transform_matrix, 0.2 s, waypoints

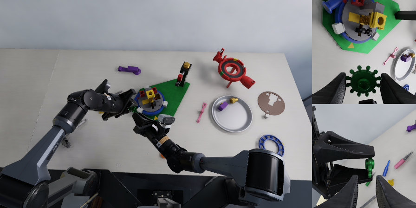R 231 106 221, 71 69 -14, 31 -48 -82, 21. L 269 140 218, 30 -48 -82, 43 -70 57, 41. Camera -17 24 871, 42 2 -91, 5 -100 0
right matrix: 0.628 0.307 0.715 0.231 -0.544 -0.484 0.686 0.106 0.556 -0.820 -0.137 0.221; gripper: 0.021
left matrix: 0.853 0.429 0.298 0.269 0.522 -0.702 -0.484 0.140 0.001 0.568 -0.823 0.218; gripper: 0.041

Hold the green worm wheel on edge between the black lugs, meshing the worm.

right matrix: 0.640 0.287 0.713 0.250 -0.543 -0.488 0.683 0.120 0.544 -0.824 -0.157 0.214
left gripper: 0.030
